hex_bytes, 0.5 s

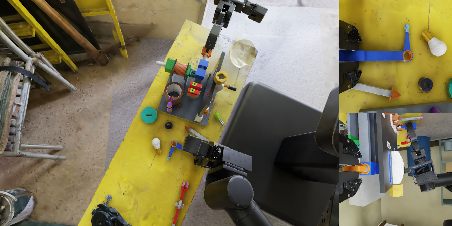R 124 711 348, -39 -1 -92, -3 -100 2, 10. L 111 895 27, -24 97 10, 34 -1 94, 18. Camera 913, 0 98 20, 100 0 0

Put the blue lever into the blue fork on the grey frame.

80580878A8327D77DDFFF7F489A5385E18C07F9FFF
